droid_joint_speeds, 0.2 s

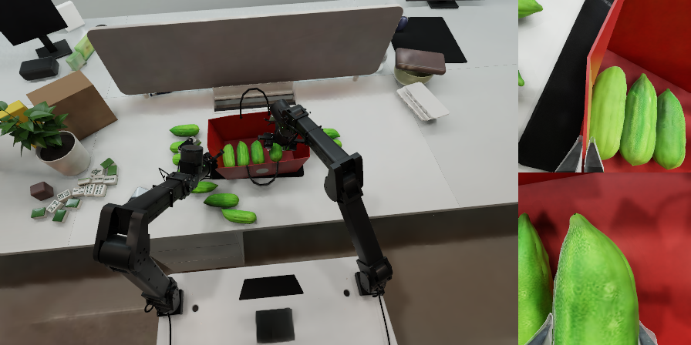R joints 23 144 136 -66 -6 28, 499 -73 66, 21 21 -95, -5 -97 -22, 51. L joints -18 97 56 2 0 -42, 443 165 109, 72 -24 -65, 20 -83 53, 3. Camera -99 29 918, 50 -3 -86, -9 -100 -2

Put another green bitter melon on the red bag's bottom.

[0.01, 0.13, -0.08, 0.21, -0.06, -0.12, 0.89, 0.00, 0.00, 0.00, 0.00, 0.00, 0.00, 1.00]
